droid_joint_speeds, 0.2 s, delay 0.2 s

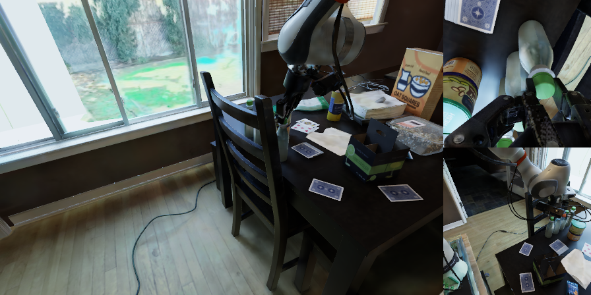R joints -15 16 8 -124 12 154 -36, 619 -61 161, 24 10 -97, -33 94 1, 25. Camera 109 399 485, 77 -34 -54, -44 -89 -7

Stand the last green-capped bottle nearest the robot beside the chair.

[-0.01, 0.00, 0.01, -0.01, 0.00, 0.03, -0.01, 0.38]
